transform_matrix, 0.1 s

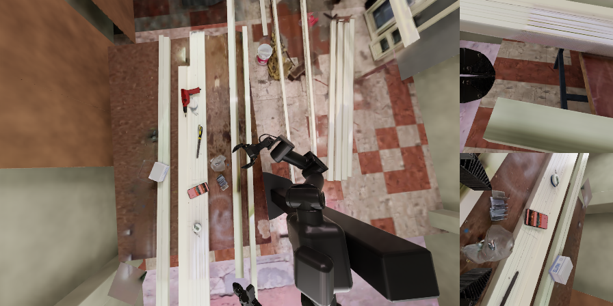R 274 -434 264, 75 33 -57, 41 -91 1, 105. L 385 454 89, 59 -13 -80, -81 -11 -58, 0. Camera 318 -407 1231, -1 -8 -100, -99 12 0
right matrix: 0.518 0.412 0.749 0.274 0.247 -0.911 0.331 -0.434 0.819 0.013 -0.574 0.264; gripper: 0.105
left matrix: 0.012 -0.810 0.587 0.385 -0.986 -0.106 -0.125 0.454 0.164 -0.577 -0.800 0.089; gripper: 0.000

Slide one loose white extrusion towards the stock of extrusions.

left matrix: -0.020 -0.828 0.561 0.378 -0.995 -0.040 -0.094 0.468 0.100 -0.560 -0.823 0.085
